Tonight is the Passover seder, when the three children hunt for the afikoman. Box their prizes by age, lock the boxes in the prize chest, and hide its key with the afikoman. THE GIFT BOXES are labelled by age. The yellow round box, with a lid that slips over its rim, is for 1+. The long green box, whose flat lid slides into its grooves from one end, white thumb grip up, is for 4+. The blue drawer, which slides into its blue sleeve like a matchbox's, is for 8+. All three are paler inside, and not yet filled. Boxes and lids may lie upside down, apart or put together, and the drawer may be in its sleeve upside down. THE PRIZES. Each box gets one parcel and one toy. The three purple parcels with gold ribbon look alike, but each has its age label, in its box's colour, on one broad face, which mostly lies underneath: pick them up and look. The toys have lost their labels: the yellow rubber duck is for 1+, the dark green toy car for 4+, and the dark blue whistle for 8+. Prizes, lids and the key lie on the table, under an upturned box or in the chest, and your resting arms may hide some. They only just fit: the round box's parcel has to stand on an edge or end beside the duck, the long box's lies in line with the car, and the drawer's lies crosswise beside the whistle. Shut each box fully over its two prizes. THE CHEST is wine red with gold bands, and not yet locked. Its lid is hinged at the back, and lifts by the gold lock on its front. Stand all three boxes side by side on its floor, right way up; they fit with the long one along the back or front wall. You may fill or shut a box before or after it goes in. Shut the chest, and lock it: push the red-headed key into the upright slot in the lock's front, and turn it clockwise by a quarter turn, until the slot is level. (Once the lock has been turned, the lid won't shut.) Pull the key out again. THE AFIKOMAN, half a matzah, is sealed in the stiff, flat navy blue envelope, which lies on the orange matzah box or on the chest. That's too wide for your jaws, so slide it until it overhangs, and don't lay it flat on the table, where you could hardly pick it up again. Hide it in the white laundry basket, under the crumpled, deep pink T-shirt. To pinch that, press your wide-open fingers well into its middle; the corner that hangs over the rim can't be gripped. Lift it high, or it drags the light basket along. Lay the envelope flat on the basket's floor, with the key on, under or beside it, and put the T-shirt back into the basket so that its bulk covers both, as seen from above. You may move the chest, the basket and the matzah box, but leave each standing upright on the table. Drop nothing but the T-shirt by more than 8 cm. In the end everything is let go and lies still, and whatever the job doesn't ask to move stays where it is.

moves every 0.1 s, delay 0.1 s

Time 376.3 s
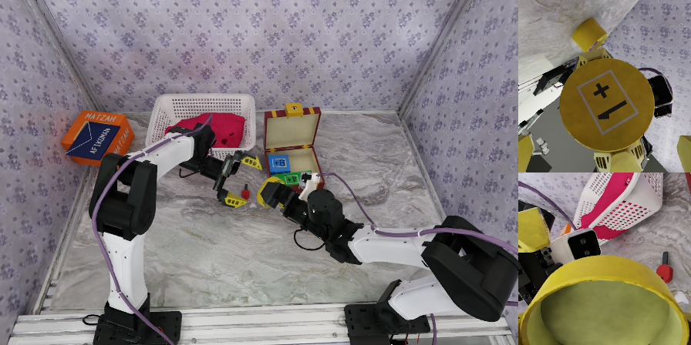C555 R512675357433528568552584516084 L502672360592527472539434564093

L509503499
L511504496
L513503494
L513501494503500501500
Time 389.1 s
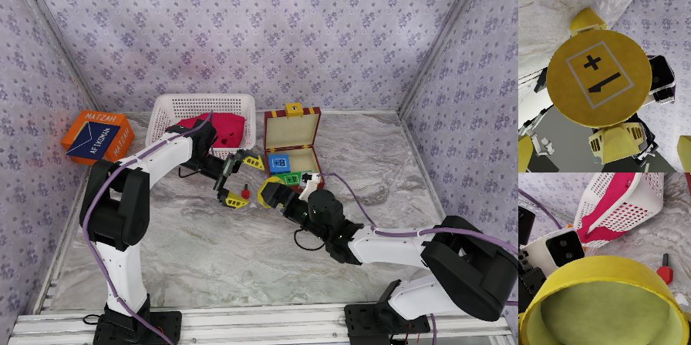C555 R512675357433528569552584517085 L503666356592529472540431560093

L508502495
L510500493501499499500
L512497492
L512495492
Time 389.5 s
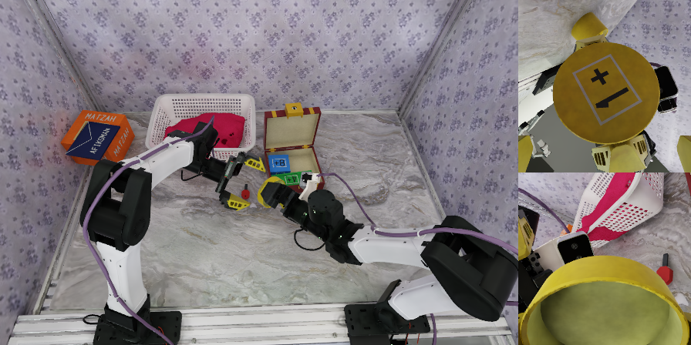C555 R512675357433528569552584517085 L505670356592529473540434563093

L512490494504499499500
L512489495505499498500
L512491495505500499500
L512494494504501499500
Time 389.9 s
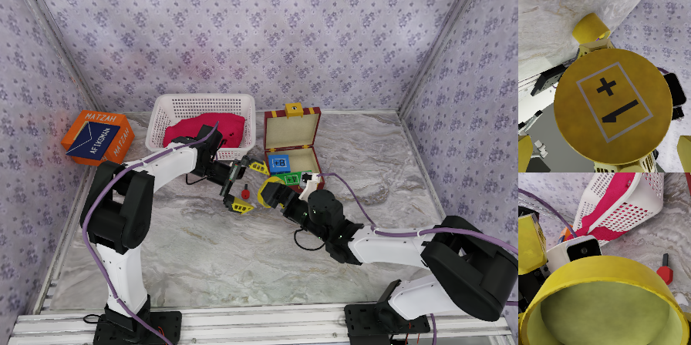C555 R512675357433528569552584517085 L507672355592529473540435565093

L509493494504501499500
L506493495504500499500
L504494496503500499500
L504494495503500499500
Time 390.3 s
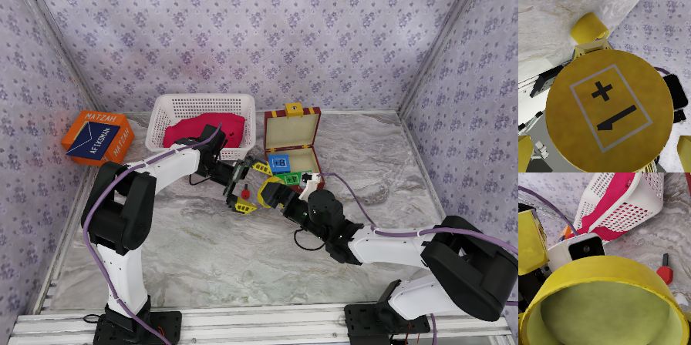C555 R512675357433528569552584517085 L509672355592529473540434564093

L503493495503500499500
L503493495503500499500
L503492495503500499500
L503491497504500499500
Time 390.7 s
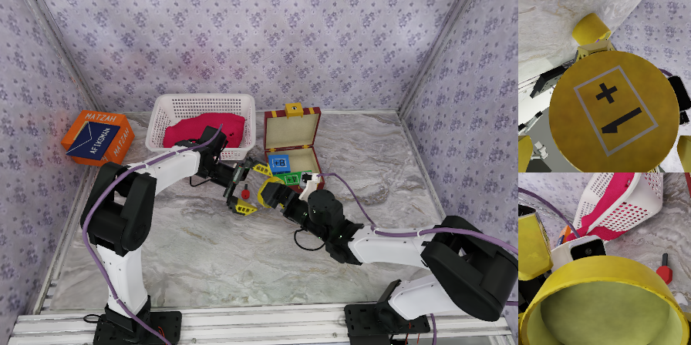C555 R512675357433528569552584516085 L509672354592529473540434564093

L501493499503500499500
L500498501
L499502501
L499503500
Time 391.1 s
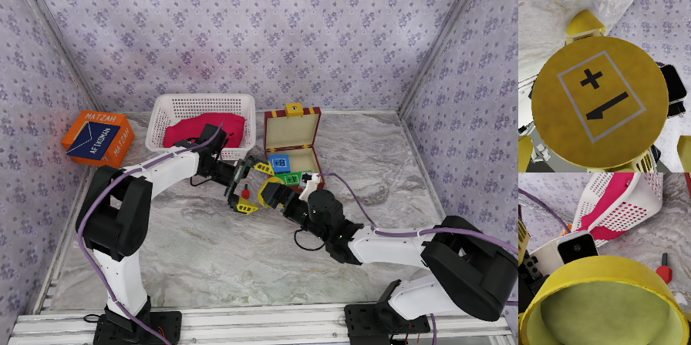C555 R512675357433528569552584516085 L510669353592529474539431561093

L499503500
L500502500
L500502500
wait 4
L502503502
L504504503
L506506504
L507508504
L508510503
L508512503
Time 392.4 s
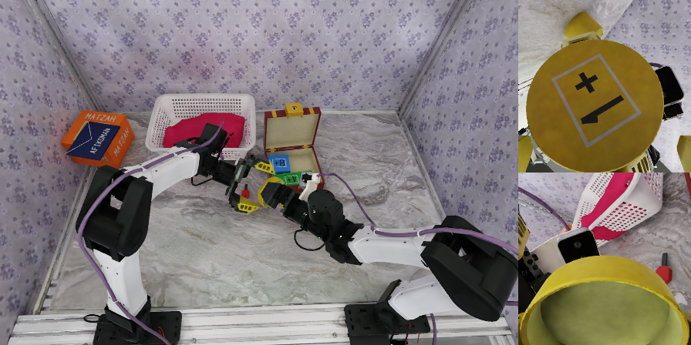C555 R512675357433528569552584516085 L511669354592529474539430561093

L509515503
L509517503
L510517504
L510517504
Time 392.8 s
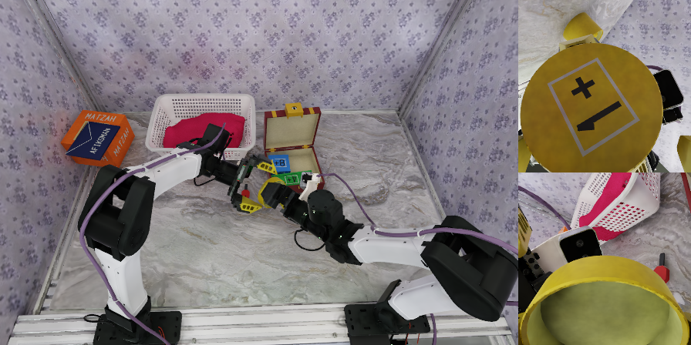C555 R512676357434529569553583516085 L512670354592529474538431561093

R499498500 L510516504
R498498500 L509516503
R498498499 L508514503
R498498499 L506512503
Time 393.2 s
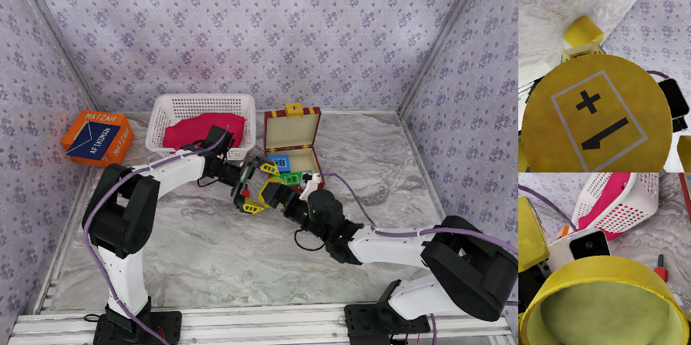C555 R513676357434529569553583516085 L514672355592529474539432562093

R498498499 L505511503
R498498500 L504510503
R498498500 L504510503
R498498500 L504510503
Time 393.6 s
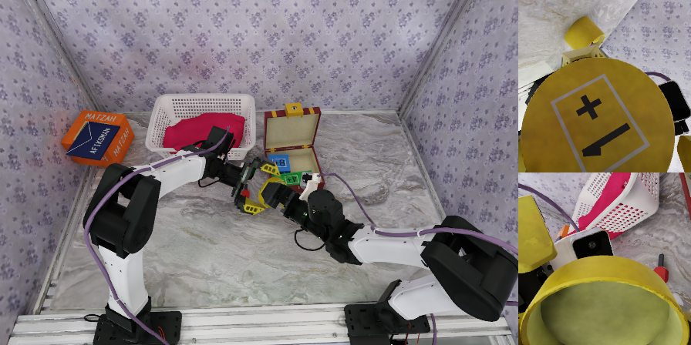C555 R512676357434529569553583516085 L514673355592529474539432562093

R498498500 L504508502
L502504501
R501499502
R502499502
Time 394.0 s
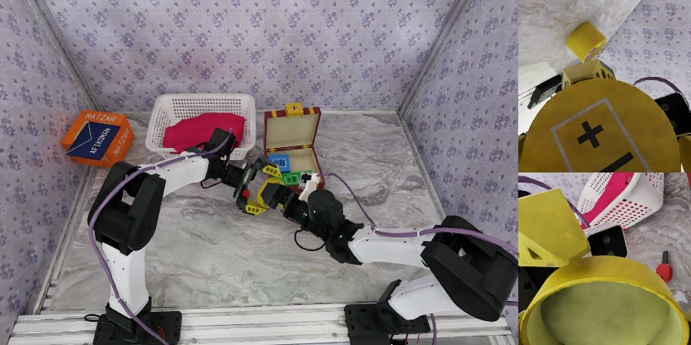C555 R512675357432528568552584517085 L515675355592529474539431561093

R502500502
R502500502
R501500502
hold
L499500499499501500483
L499501499499501500483
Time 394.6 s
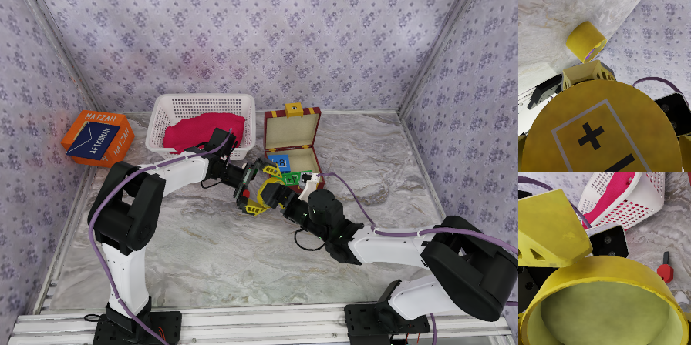C555 R512675357432528568552584517085 L515675355592529474539431561089

L499500499499501500491
L499499499500501500492
L499499500500501499492
L499499500500501499492
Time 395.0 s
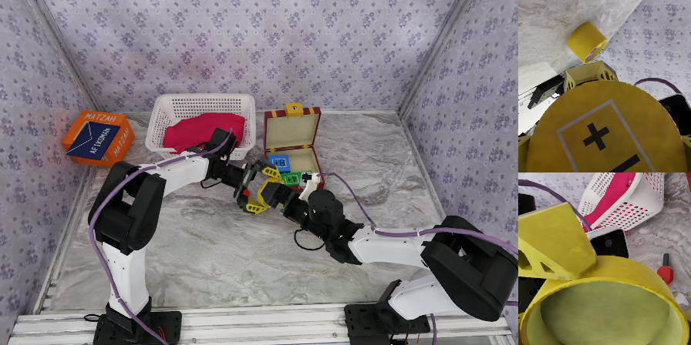C555 R512675357433528569552584517085 L515675355592529474539432561084

hold
hold
hold
hold
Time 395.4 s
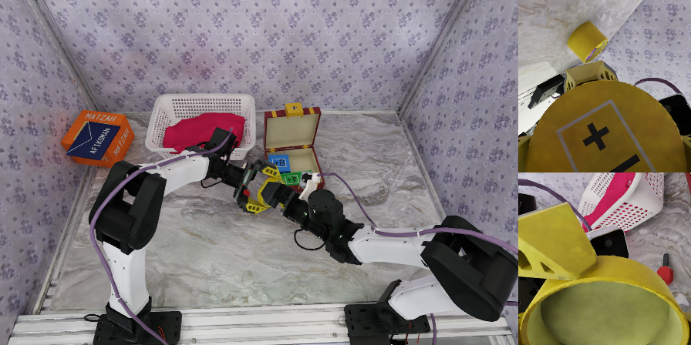C555 R512675357433528569552584516085 L515675356592530473540432561084

R500501500499500500514
R500501500499500500510
R500501500500500500508
R501504499 L500498499
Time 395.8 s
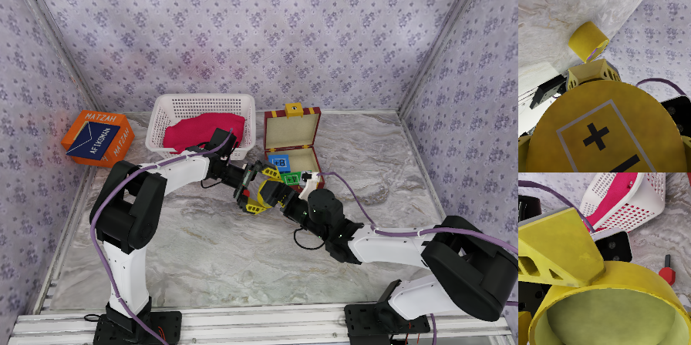C555 R512674357433527569551584517092 L515676355592530473540431561084

R501504499 L501498499
R501504499 L501498500
R507505493498500499500
R512506487497500498500
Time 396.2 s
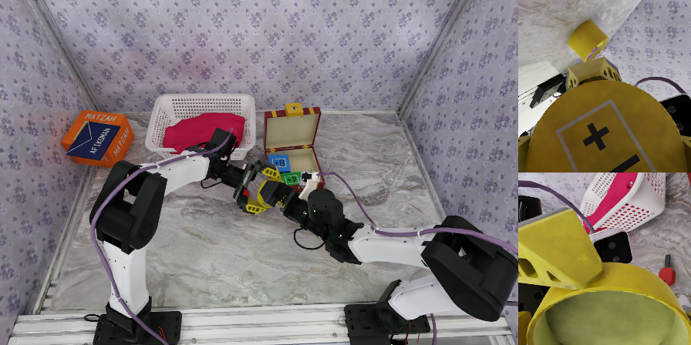C555 R512674357433527569551584517092 L515676355592529473540431561084

R521503477497500497500
R528503469496500496500
R529498469497500498500
R526497471498500499500
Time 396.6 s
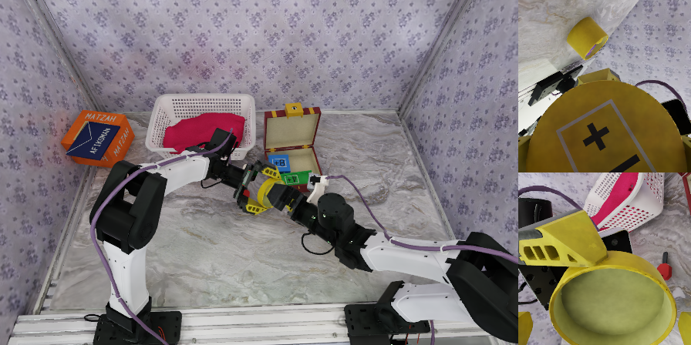C555 R517670352432525569550585518093 L515675355592528472540432561084

R518508479496500497500
R511519487494500495500
R506526492493500494500
R505526493493500494500
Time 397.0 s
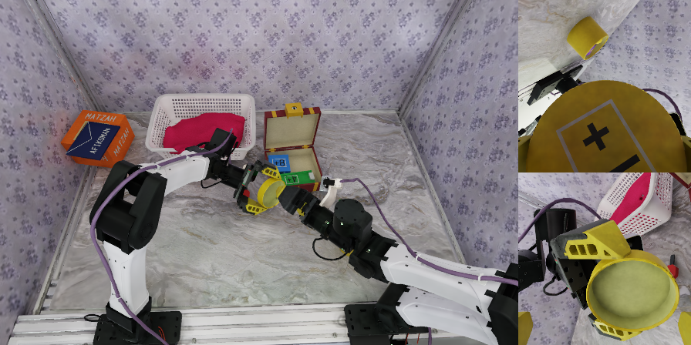C555 R521665348432521570547586521093 L515675355592528472540432562084

R504524493494500495500
R504523493494500495500
R504518494495500496500
R503510497497500497500
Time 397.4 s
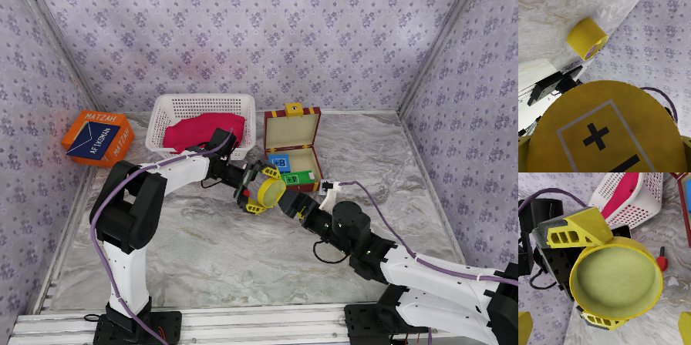C555 R521668347432525569550585518093 L515675355592528472539432562084

R502503499
hold
R500497500
R500496501
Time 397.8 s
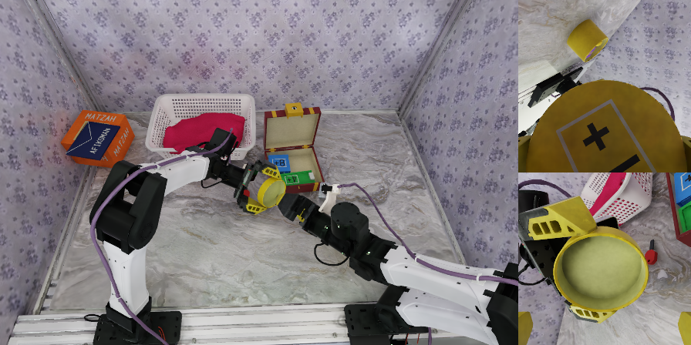C555 R522672346433530568552584515093 L515675355592529473540432561084

R500496501
R500496501
R500497501
R500497501
hold
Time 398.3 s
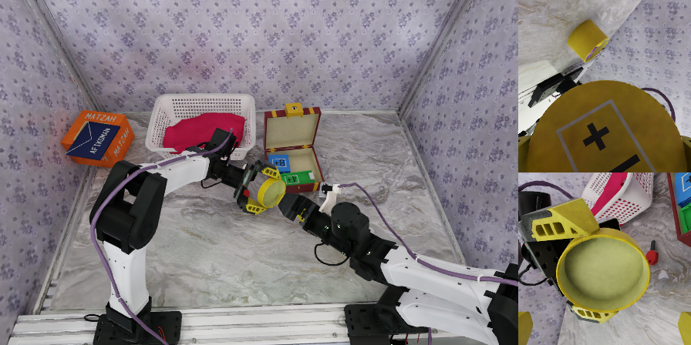C555 R522671346433529568552584515093 L515676355592529473540432562084

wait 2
L484502497507501501490
L468504495513503502490
R514516493489505493500 L451507499535504506490
R528533485476511485500 L440507505554505510490
R541535481470517479500 L441504506566508514490
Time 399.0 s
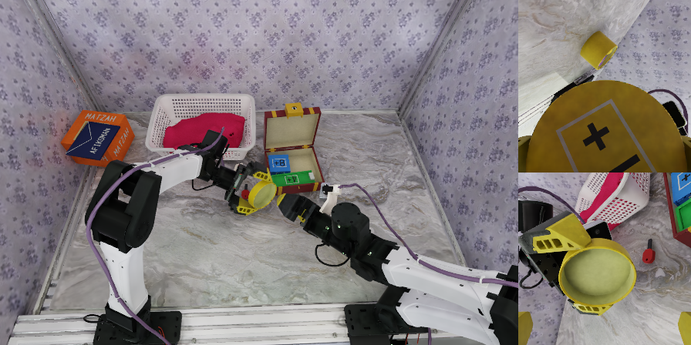C555 R524673345435533568554583512093 L507679356590536478543424549084

R547533479467520475500 L447503507571511517490
R557531475469525469500 L451506508570513521490
R567532471469529464500 L450510511569513525490
R578531467476533455500 L449509517569514529490
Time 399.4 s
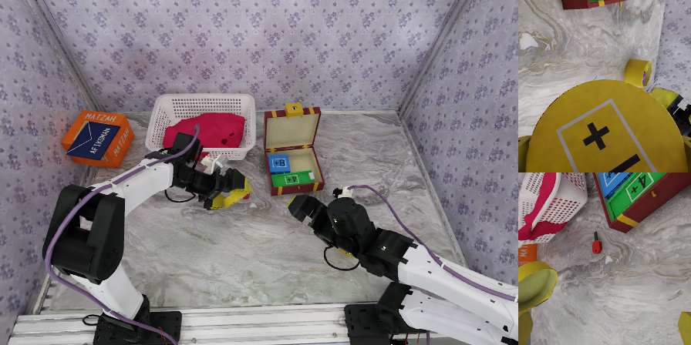C555 R535677341456561566569570481093 L490680354581558501558419494084

R587528466483535448500 L448505521569514533490
R586528465494530442500 L449502521566513536490
R585523468504525441500 L449501520562512538490
R570518473508514450500 L459500516547509532490
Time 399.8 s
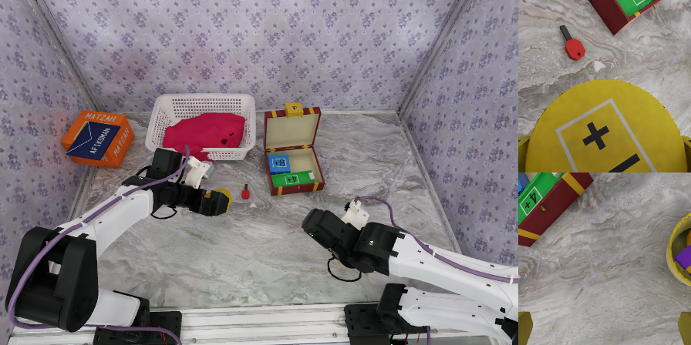C555 R551686332504580560583531453093 L476685353563571531573458447084

R557514480508507459500 L468498513535506524490
R543507487506504472500 L481494514523503515490
R531499494505503481500 L488492513516501509490
R524494498504502486500 L493489513511500505490
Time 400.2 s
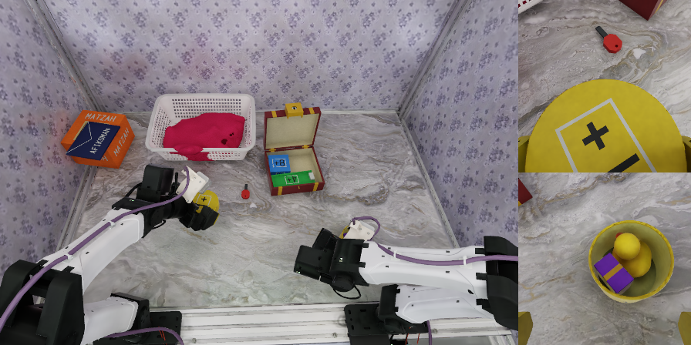C555 R562693326531571563586508449093 L468687353551573546574490434084

R522494498502501486500 L495489512509500503490
R521495497501500486500 L496490510508500503490
R521496497500500486500 L496489510508499502490
R519497496499500487500 L497490509506499501490
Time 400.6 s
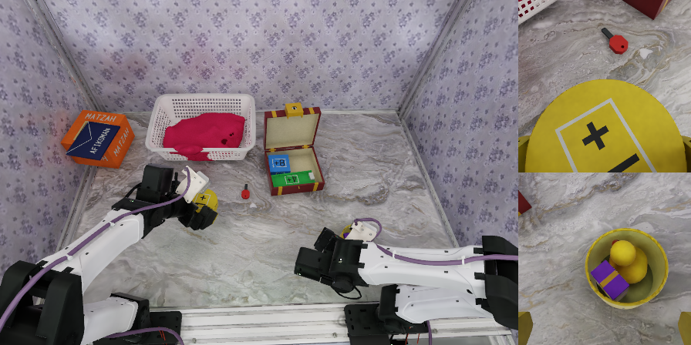C555 R563692327533569565585509448093 L467687354548573548574495433084

R515497497499500490500 L498493506504499501490
R511498497499500493500 L499496504
R507498498499499496500 L500498502
R504499498 L501498502
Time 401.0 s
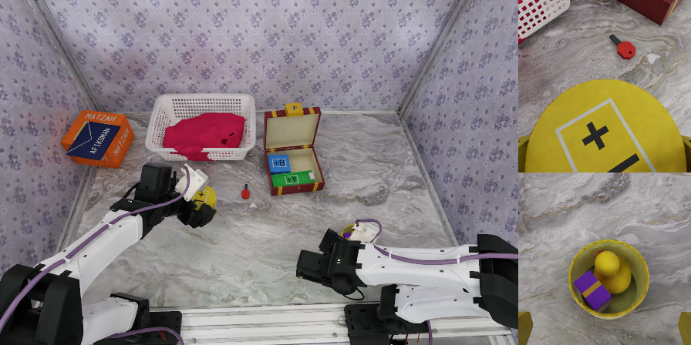C555 R567691326539565565585502448093 L466685356547571552575500433084

L501497501
L501497501
L501498501
L501498501
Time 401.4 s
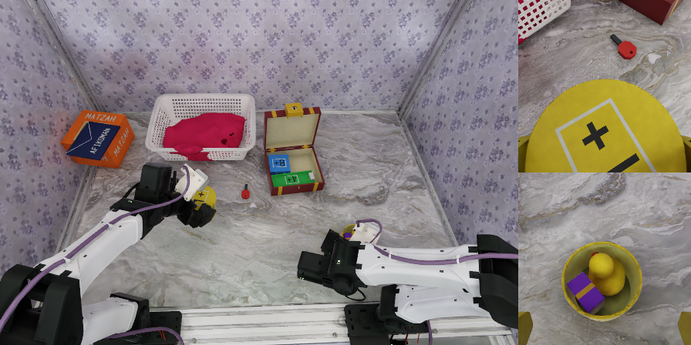C555 R568691326540564565585499448093 L466685356546571553575500434084

L501497501
L501498501
L501498501
hold
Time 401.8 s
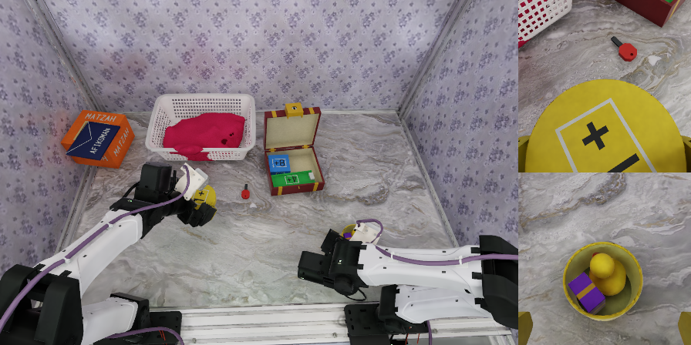C555 R568691326540564565585500448093 L466685356547571553575501434084

hold
hold
L501502499
L501502499
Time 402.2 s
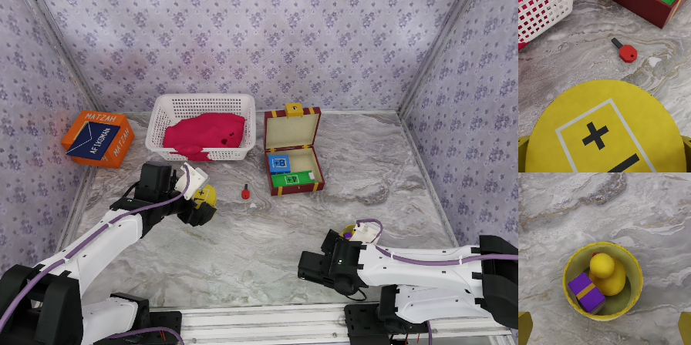C555 R568691326540564565586500448093 L466684356547571553575501434084

R496509505500500502500
R493518509501499503500
R495523512501499503500
R496525514502499503500
R498520516502500503500
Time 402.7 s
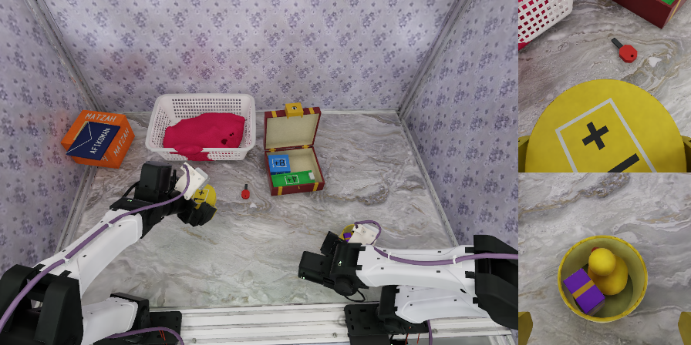C555 R569695327539565565586498450093 L466684356547571553575501434084

R498515516502499502500
R498509518503499502500
R498506518503499502500
R499504519503499502500
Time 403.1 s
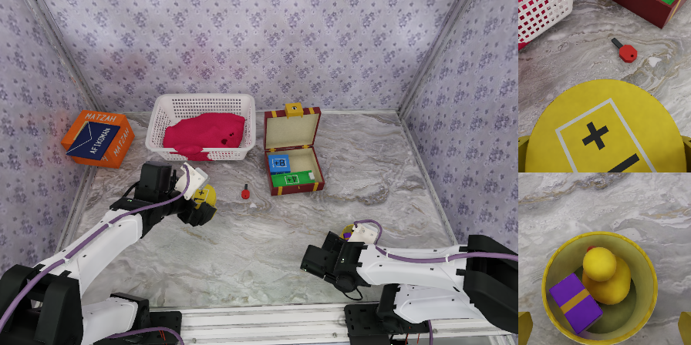C555 R571701330539566564586497450093 L466684356547571553575501434084

R499502519504499502500
R501501517504501503500
R503501516505502503500
R501499513505502503500
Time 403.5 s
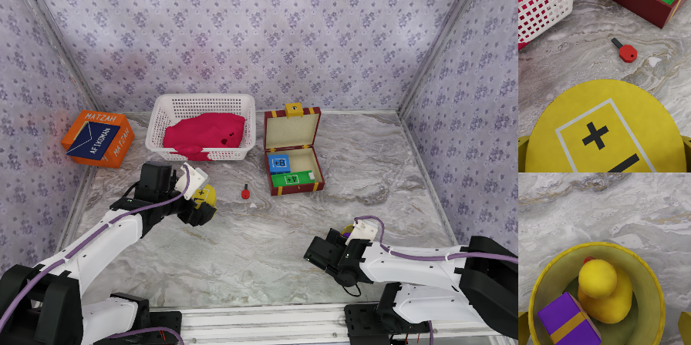C555 R573703333540566563586496450093 L466684356547571553575501434084

R498498511505501503500
R495496510505500503500
R496496509505501503500
R497497508504502503500
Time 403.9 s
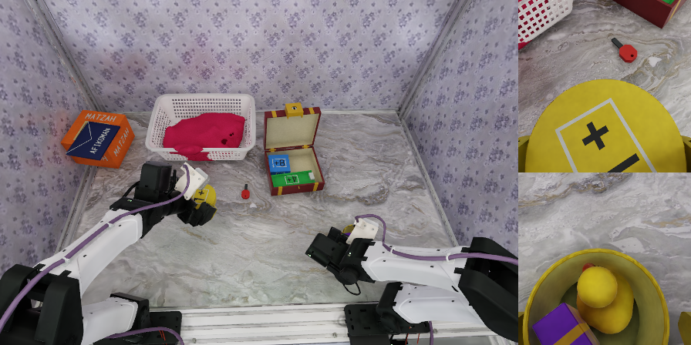C555 R573703334540566564587496450093 L466684356547571553575501434084

R497497508504502503500
R497497506504502503500
R497498505503501502500
R498498503
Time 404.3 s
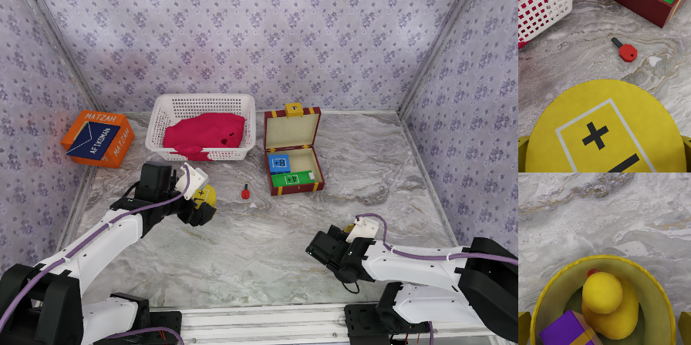C555 R573703335539565565586499449093 L466685356547571553575501434084

R499499502
hold
hold
hold
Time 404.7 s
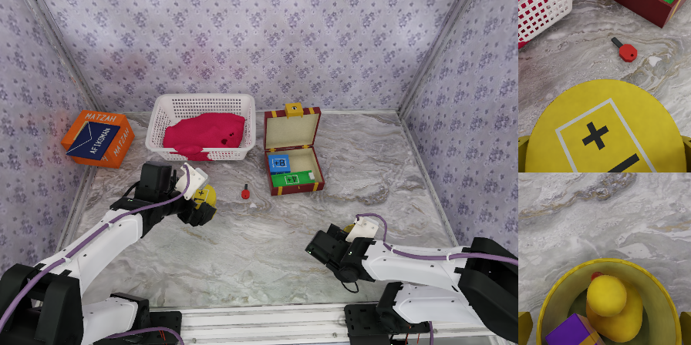C555 R573702336539565565586500449093 L466685356547571553575501434084

R499500500500500500476
R499500500500500500476
R499500500500500500487
R499500500500500500492
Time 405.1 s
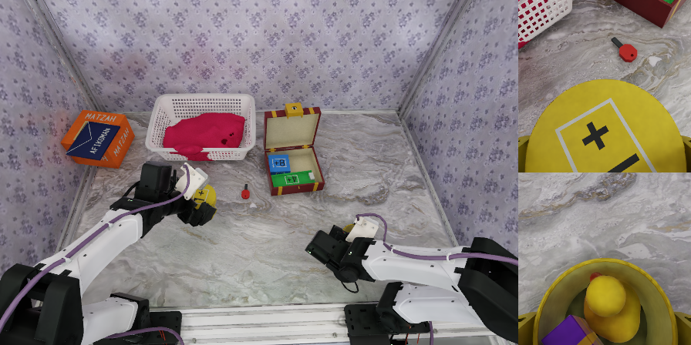C555 R573702336539565566586500449078 L466685356547571553575501434084

R499500500500500500492
R499500500500500500492
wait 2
R502488499496498498490
R505476498493496496490
